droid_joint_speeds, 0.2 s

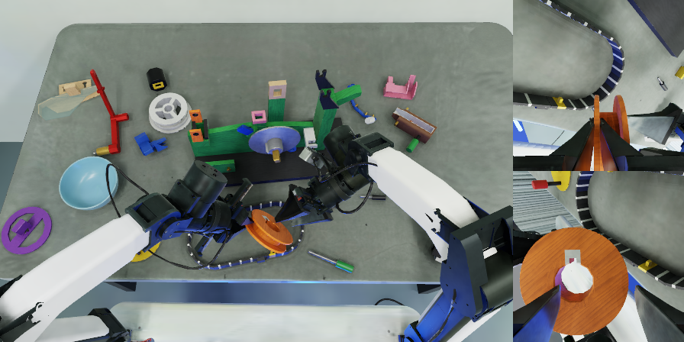R joints 25 102 73 -61 -55 4, 230 -44 127, -37 74 -56, 13 -56 -82, 58. L joints -42 77 55 -34 17 -88, 224 36 130, 17 -57 -80, 62 -57 54, 4. Camera -2 7 851, 43 2 -90, 2 -100 -1

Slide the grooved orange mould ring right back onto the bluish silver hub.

[-0.26, -0.18, 0.03, -0.22, 0.01, -0.16, 0.21, -0.01, 0.00, -0.01, 0.01, 0.00, -0.01, 1.00]
